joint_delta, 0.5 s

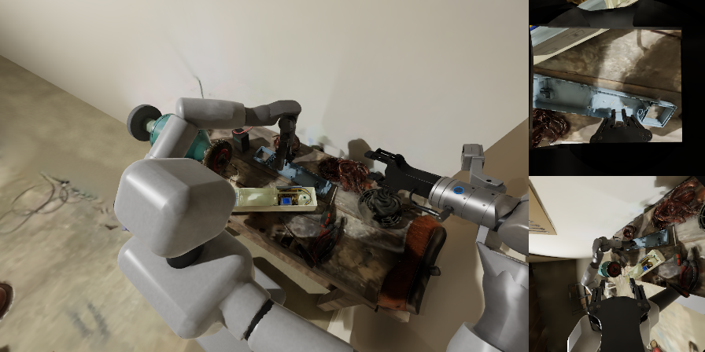R joints -50 102 86 -89 -135 51 -76, 393 -228 398, 33 82 -47, -2 -49 -87, 58. L joints -114 7 134 -58 -32 -33 -70, 526 80 45, 0 0 -100, -34 94 0, 14. Camera -1 -209 791, 46 35 -82, 60 -80 0

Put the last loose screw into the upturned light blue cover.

R500500500500500500500501 L521497510498519507529486
